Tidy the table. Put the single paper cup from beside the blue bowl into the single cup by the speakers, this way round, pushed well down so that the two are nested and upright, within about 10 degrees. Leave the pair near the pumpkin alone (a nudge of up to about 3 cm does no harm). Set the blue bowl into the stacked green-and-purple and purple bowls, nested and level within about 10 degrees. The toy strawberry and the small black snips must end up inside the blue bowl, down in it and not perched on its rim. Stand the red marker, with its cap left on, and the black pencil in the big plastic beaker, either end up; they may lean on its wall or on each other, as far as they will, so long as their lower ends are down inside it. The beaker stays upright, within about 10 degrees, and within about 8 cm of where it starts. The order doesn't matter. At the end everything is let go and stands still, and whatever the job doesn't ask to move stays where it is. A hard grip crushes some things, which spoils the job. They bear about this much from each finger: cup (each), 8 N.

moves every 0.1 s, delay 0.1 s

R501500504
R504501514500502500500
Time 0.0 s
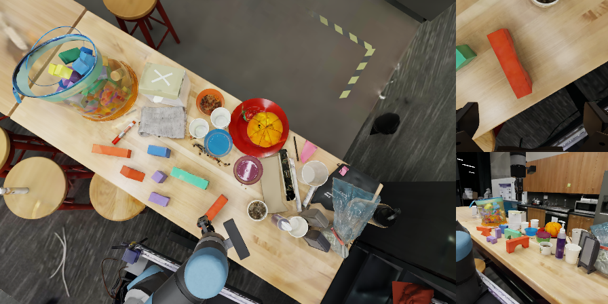C583 R492693215500600500545500410085

R508503531500505500500
R511507548500509500500
R511512565500511500500
R508519578500512500500
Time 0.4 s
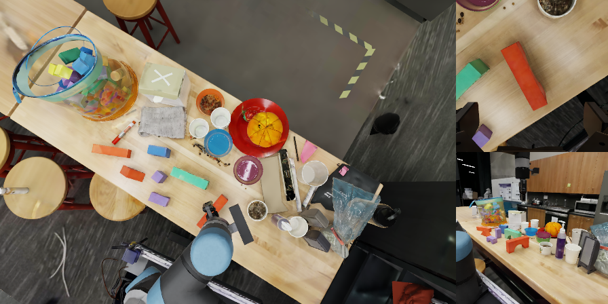C583 R495694228500600500538500407085

R502528589499513500500
R494539596499514501500
R484548600499515501500
R474557599500515500500
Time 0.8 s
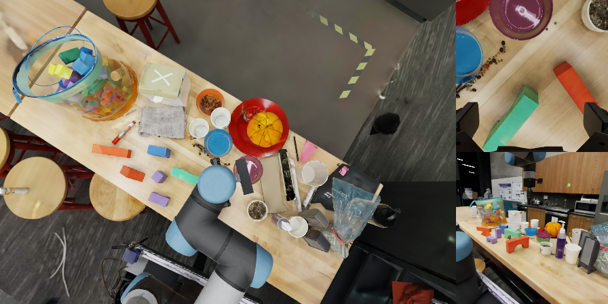C583 R496704260500600500522500402085

R465562593500514500500
R459566583500513500500
R457563571499512500500
R459558557499510500500
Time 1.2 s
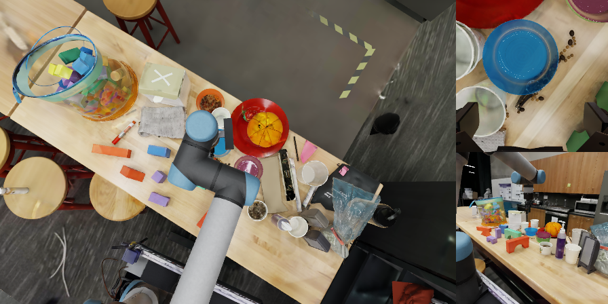C583 R484726293500600500505500400085

R466547541499507500500
R477531524500504500500
R489515510
R497505502
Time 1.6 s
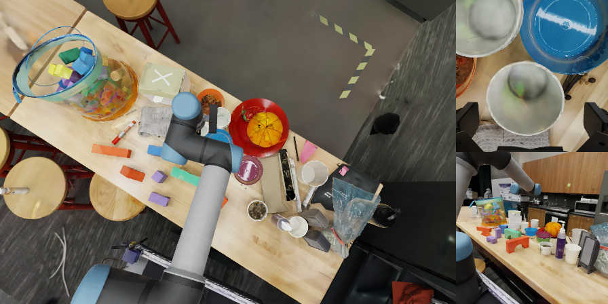C583 R473740307500600500496500400085

R499502499
R499502499
R499502499
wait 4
R500516501
R501546503
R501558504
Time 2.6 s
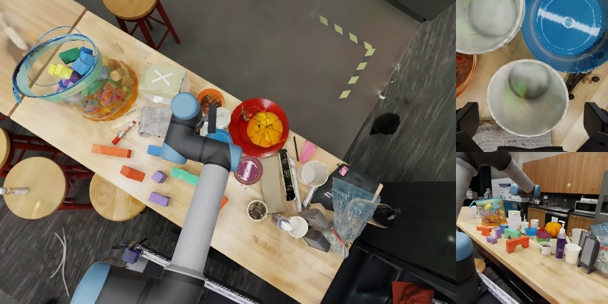C583 R473744307500600500496500400085

R501539502
R500511501
hold
hold
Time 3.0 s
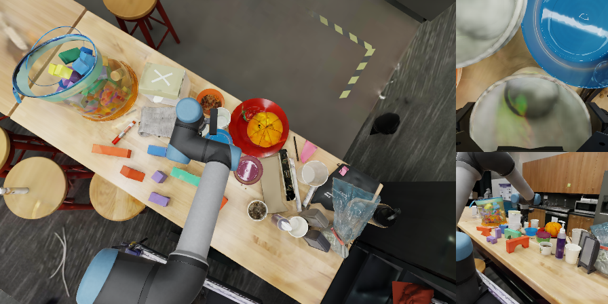C583 R473757308500600500496500400085

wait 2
R501499500500500500489
R501499500500500500489
R501499500500500500491
hold
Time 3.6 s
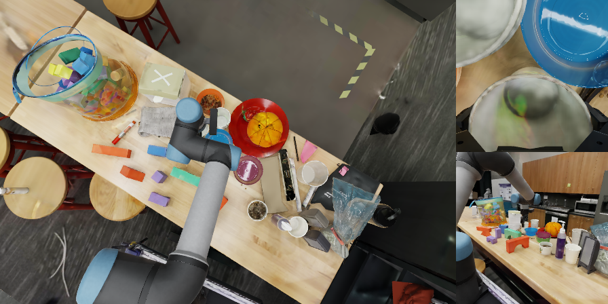C583 R473757308500600500496500400074

hold
hold
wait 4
R499493502
R497486503
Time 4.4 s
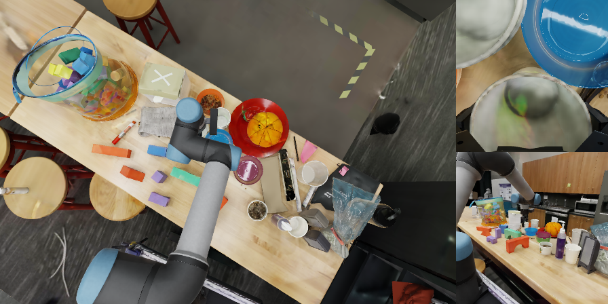C583 R473757308500600500496500400074

R495473506
R493464508
R494447507
R496437504
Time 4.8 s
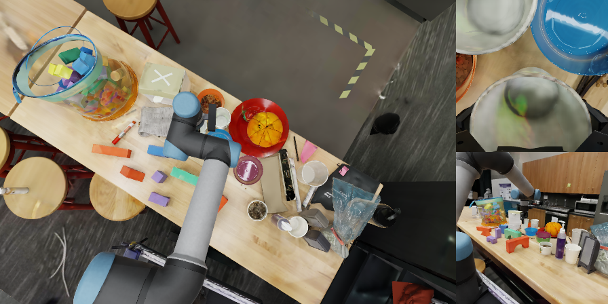C583 R472747310500600499496499400074

R505432493
R512435485
R511459486
R504480495
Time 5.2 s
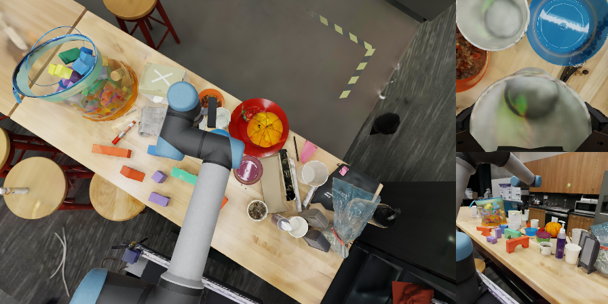C583 R474725307500600499496499400074

R499498501
hold
hold
hold
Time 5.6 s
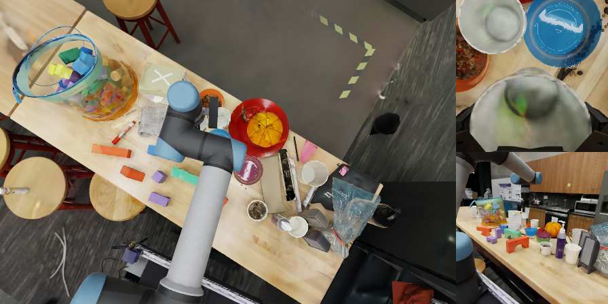C583 R475722307500600500496500400074

R506498498
R527493490
R557485478
R585478463
R604473447
R616469429
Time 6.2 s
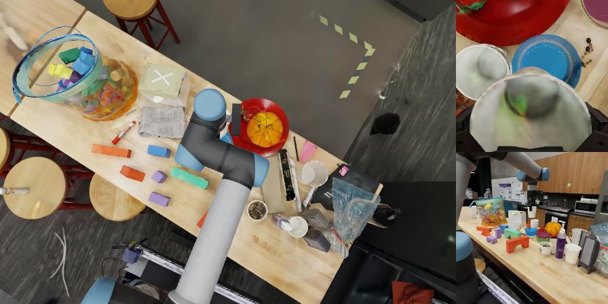C583 R496717298500600500496500400074

R619467412
R576478438
R570479430
R571478415
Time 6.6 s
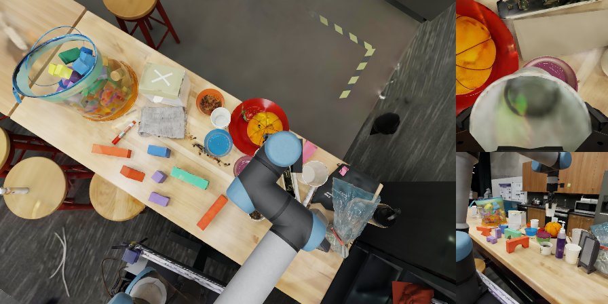C583 R532707272500600500496500400074

R562481423
R551482421
R546482414
R555477385
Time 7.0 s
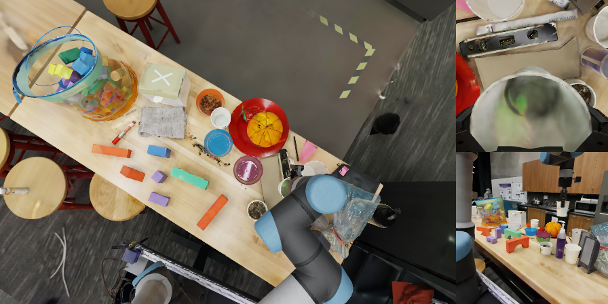C583 R554700244500600500496500400074

R539481397
R525485414
R514489435
R506494460
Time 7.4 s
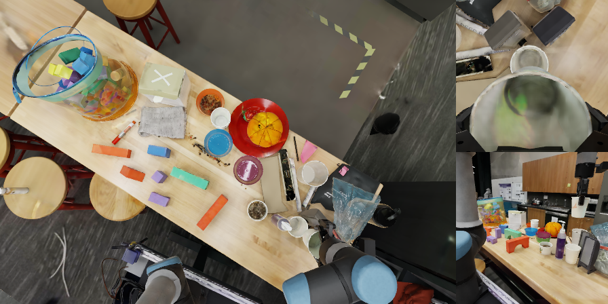C583 R568693209500600500496500400074

R502498482
R500501495
hold
hold
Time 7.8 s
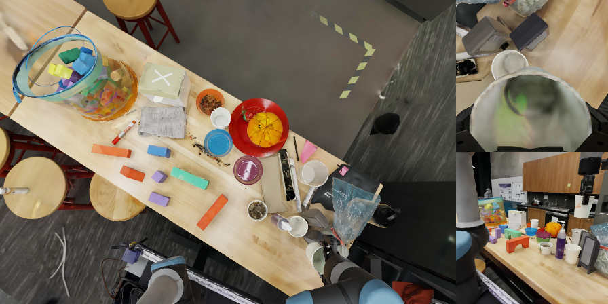C583 R569692201500600500496500400074

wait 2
R501509503
R504532510
R505561519
R502584525
R496590526
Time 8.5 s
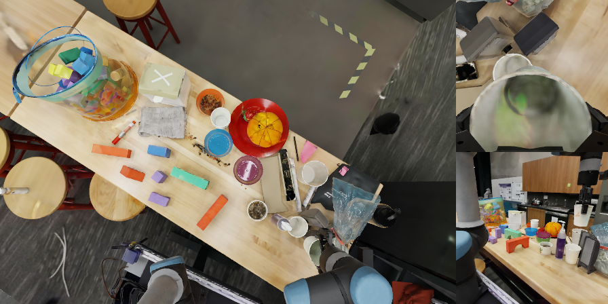C583 R570705205501600500496500400074

R491580522
R491556515
R494527507
R498509502
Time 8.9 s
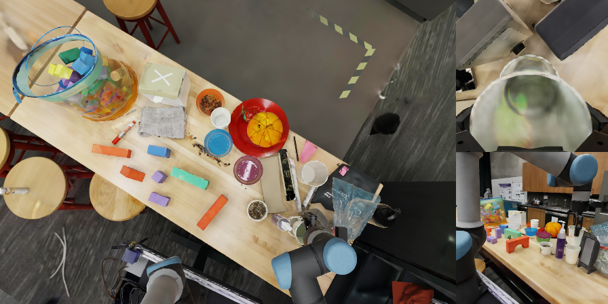C583 R568730212501600500496500400074

R499503501
R499503501
R499503501
hold
hold
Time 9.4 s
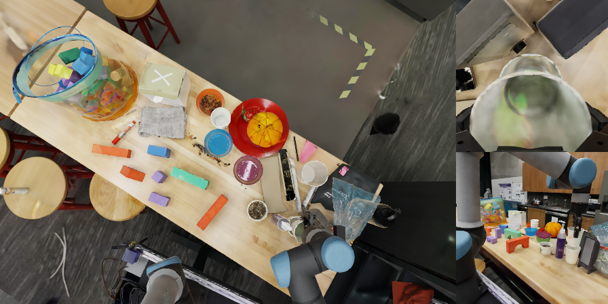C583 R568731212500600500496500400074

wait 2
R500502500
R500505500
R500510500
R500513500
R500514500
